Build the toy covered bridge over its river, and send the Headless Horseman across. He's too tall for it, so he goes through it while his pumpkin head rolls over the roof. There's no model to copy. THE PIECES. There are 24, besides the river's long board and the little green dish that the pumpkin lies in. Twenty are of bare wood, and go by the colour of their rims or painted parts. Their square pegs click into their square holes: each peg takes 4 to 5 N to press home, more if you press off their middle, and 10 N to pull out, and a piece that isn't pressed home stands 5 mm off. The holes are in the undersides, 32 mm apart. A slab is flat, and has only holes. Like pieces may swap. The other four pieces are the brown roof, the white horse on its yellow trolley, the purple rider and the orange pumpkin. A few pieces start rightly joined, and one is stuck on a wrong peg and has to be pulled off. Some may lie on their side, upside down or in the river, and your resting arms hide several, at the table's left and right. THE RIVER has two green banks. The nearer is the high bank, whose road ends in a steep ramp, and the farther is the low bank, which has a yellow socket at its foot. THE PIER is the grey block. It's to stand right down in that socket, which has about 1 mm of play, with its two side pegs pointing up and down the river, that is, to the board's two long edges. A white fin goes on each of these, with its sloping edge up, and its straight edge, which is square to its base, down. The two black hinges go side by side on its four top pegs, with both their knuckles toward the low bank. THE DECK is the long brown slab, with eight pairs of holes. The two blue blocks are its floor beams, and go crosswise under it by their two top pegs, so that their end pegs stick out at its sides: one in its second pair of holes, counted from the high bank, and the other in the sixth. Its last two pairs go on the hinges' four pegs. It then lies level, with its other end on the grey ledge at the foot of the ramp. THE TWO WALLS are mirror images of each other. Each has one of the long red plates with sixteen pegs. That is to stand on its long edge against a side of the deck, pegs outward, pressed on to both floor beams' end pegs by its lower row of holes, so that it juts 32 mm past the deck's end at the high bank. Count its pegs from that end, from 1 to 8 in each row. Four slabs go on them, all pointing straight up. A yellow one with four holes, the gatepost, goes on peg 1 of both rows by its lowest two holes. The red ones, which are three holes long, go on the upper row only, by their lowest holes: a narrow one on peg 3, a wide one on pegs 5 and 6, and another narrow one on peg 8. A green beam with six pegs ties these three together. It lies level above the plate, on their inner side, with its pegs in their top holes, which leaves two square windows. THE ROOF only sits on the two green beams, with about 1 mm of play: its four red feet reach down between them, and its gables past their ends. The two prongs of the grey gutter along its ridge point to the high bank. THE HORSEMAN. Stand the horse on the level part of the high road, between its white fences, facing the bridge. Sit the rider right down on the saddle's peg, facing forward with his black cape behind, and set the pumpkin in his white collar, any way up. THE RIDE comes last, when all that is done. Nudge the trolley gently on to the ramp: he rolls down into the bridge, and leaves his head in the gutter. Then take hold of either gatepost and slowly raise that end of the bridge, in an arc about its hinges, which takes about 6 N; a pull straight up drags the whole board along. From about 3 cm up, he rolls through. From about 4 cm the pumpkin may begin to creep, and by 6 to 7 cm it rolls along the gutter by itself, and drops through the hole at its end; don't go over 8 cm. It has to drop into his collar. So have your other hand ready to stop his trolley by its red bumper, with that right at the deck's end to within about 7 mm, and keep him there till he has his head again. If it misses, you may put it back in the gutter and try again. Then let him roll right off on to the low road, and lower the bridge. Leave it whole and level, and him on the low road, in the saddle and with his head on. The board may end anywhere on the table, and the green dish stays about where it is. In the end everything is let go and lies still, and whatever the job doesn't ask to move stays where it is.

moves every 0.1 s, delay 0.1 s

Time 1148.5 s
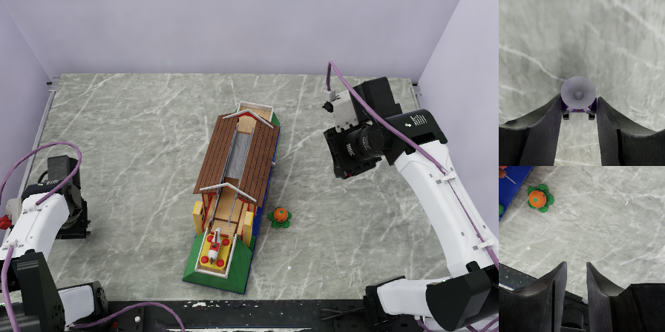C559 R555690357476589540589503546019 L406736339453587513491481598033

L484485511501515529490
L484483513502514530490
L485482514503514531490
L486482515503513531490
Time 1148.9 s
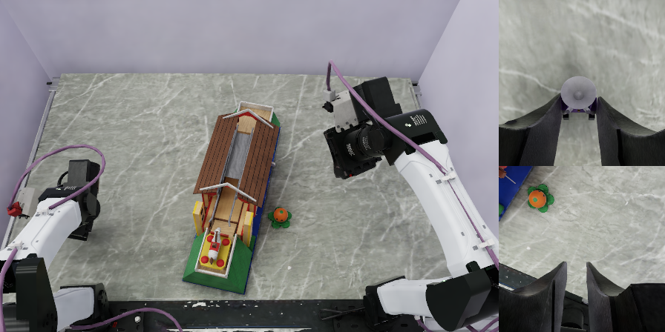C559 R555690357476589540589503546019 L405736341438576520512484598033

L486481515504512531490
L486479517505511531490
L487479517506510532490
L489478518507510532490
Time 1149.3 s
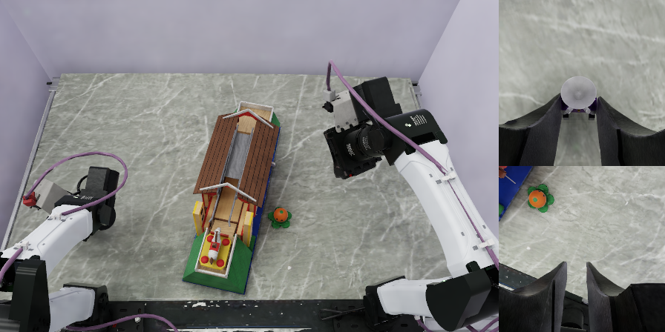C559 R555690357476589540589503546019 L404735344426560531530488595033

L490479517508509532490
L491478517509507531490
L492479516509505528490
L494479515510504525490
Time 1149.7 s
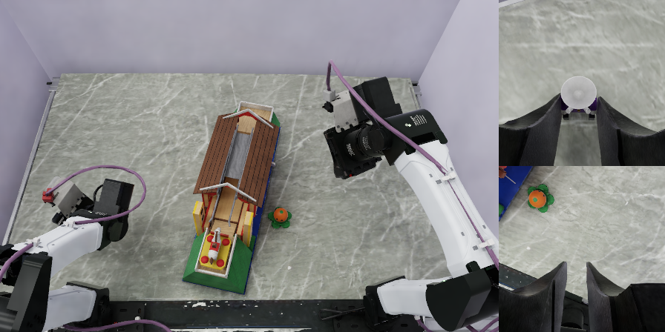C559 R555690357476589540589503546019 L404735346419541541544497590033

L495483513510502519490
L496487511510500514490
L497490509509498510490
L498492506508498507490
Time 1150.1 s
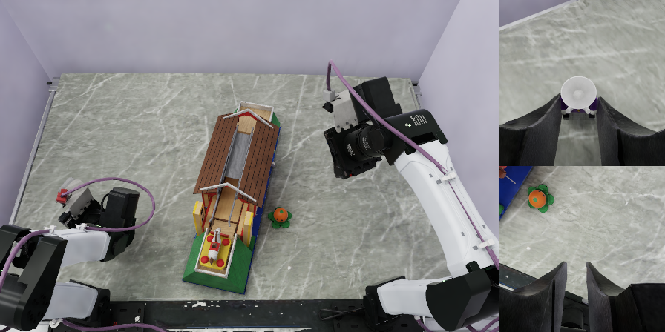C559 R555690357476589540589503546019 L403736348416530546549501587033

L498493503506498506490
L497494501505497505490
L497495500504497505490
L497496499503497505490
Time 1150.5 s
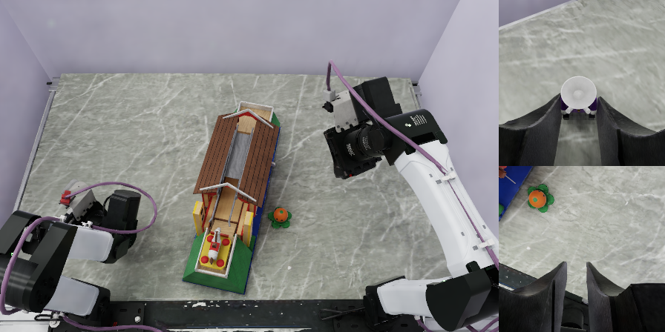C559 R555690357476589540589503546019 L403738348416528547549502587033

L497495499503497505490
L497493500504497504490
L497491501504497504490
L498490501505498504490
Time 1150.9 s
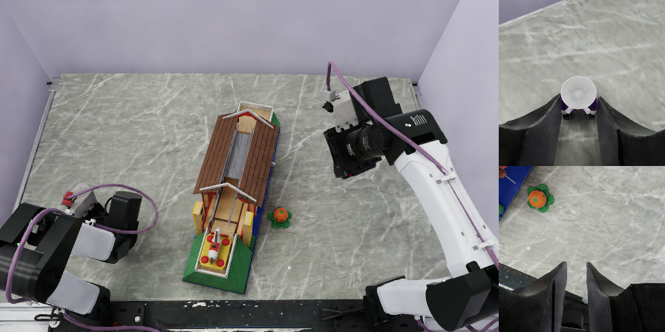C559 R555690357476589540589503546019 L403739348416528546549503587033

L497490500504498504490
L497490500504497504490
L497490500504497504490
L498490501504498503490
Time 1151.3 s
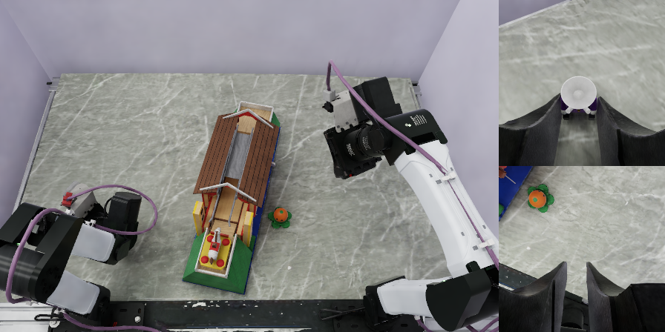C559 R555690357476589540589503546019 L402739347415527546548503588033

L499492502503498502490
L500495502
L500496501
L501498502
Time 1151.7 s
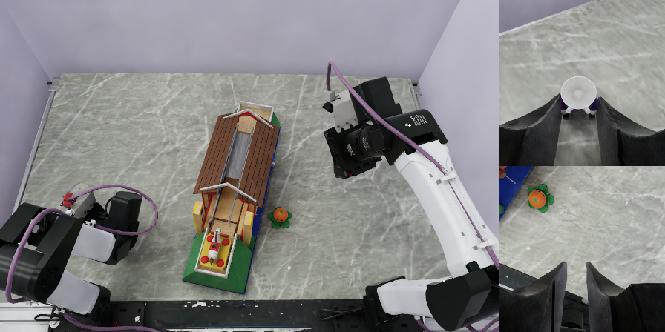C559 R555690357476589540589503546019 L402737347414523545547502588033

L501498502
L501499503
L501499502
hold
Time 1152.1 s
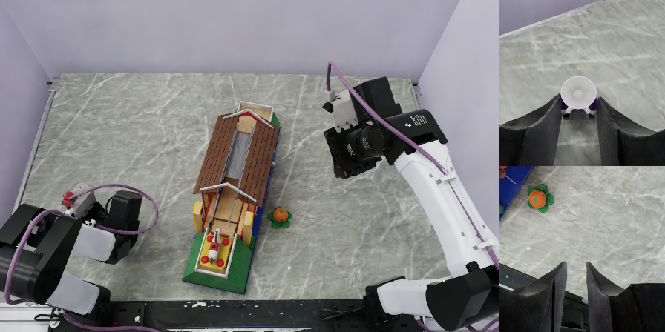C559 R555690357476589540589503546019 L402737348414523545547502588033

hold
hold
hold
hold
